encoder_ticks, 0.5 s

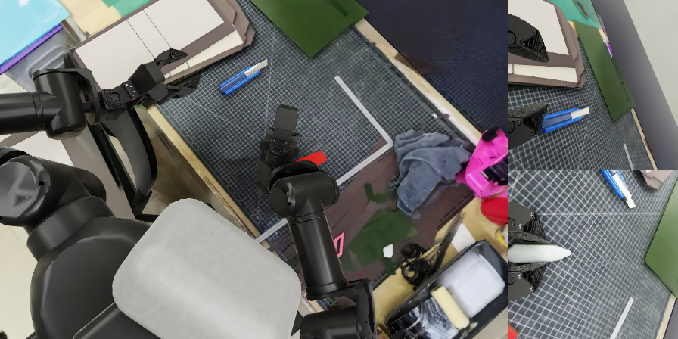R joints -39 0 67 -81 -64 44 -44, 437 198 12, 53 36 -77, 57 -82 1, 28. L joints 76 54 34 -128 39 3 20, 340 454 120, 87 8 -48, -12 -92 -37, 54. Camera 149 -19 1024, 15 18 -97, 77 -64 0
1603,2047,2812,1132,1323,2552,1544,28,2914,2663,2432,589,2491,2087,2273,54

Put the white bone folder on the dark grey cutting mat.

1567,2030,2831,1097,1248,2551,1495,46,2718,2796,2237,443,2641,2283,2506,55
